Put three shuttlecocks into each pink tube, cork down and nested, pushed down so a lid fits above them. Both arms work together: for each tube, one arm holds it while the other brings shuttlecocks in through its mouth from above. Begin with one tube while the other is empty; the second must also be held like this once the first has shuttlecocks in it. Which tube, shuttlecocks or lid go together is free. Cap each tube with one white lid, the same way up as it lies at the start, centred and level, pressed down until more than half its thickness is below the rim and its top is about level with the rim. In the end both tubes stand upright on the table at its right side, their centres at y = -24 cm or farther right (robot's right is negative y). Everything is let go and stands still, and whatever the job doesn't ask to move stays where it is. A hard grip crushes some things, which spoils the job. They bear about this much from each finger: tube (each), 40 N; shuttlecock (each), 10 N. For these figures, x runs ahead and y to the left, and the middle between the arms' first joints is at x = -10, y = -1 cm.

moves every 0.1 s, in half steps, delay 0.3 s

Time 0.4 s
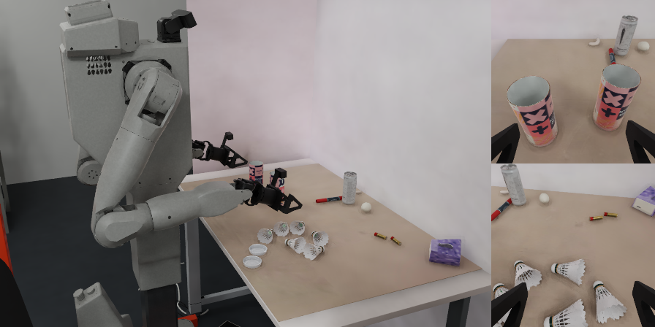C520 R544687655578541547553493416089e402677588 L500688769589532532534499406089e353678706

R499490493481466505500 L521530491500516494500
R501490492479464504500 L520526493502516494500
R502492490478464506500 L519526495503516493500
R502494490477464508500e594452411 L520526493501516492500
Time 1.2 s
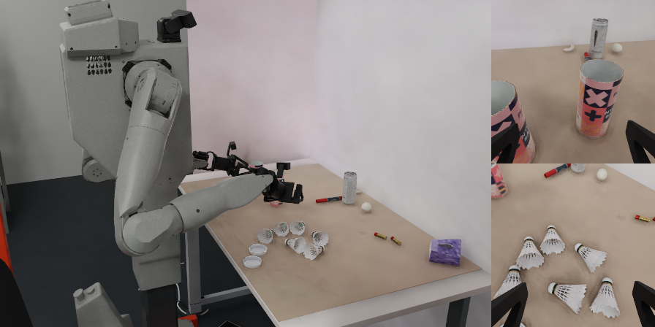C520 R542683654546560566587485453089e430665555 L508698767597522515516498401089e355680717

R503496488475460507500e613424440 L519528495503516493500
R505494487475460507500e614422449 L521524496501516492500
R507492488475458507500e612422459 L519526495500514494500
R510490487476460505500e608424468 L519524497502512494500
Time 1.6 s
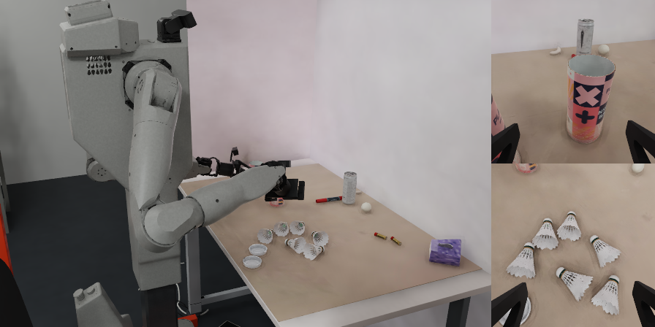C520 R540683654525570567596486478089e447655544 L512703765599516504505498400089e358681722

R515486484479464504500e596434481 L517520494502512494500
R519488486487480501500 L510512496502508496500
R521490491490484498500 L507510499502506496500
R507500494488482502500 L506512496502508496500
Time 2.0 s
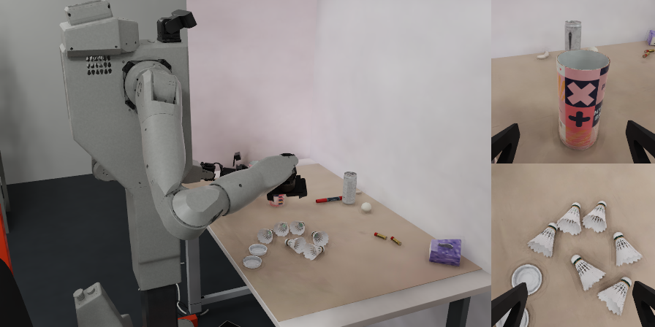C520 R537682653501580560599493508089e464644538 L516708764599511496496498400089e362682726

R504500495488480504500 L509514495502508496500
R517492494493490497500 L505508498
R520490493490486498500 L504506500501504498500
R506496491486476503500 L504508495501506498500
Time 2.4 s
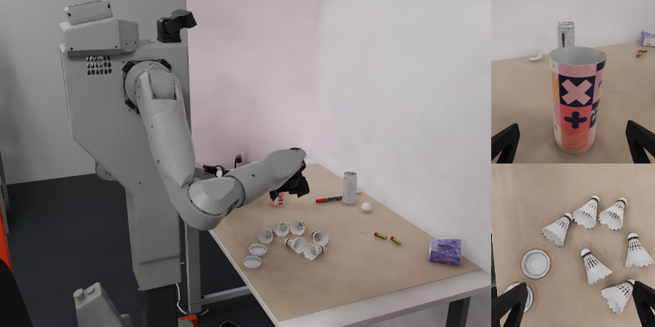C520 R536682653490584554597497523089e474639538 L518710763599509492492499400089e364683728

R507496494488478504500 L506508496501506498500
R521488496492486499500 L505508498501506498500
R519492497497496497500 L503506499
R510498497
